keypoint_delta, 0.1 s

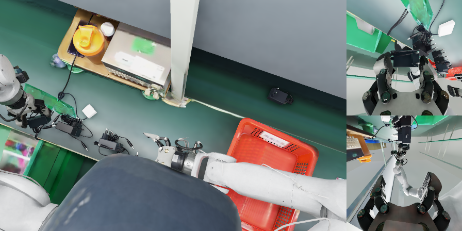R -103 803 41, -94 21 26, -27 -1 -96, 100. L -448 865 153, 4 96 -27, 95 4 31, 65. Camera 1002, 0 98 18, 100 0 0

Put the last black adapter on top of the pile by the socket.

R500500500501500504499500495 L529504517456481436531487482
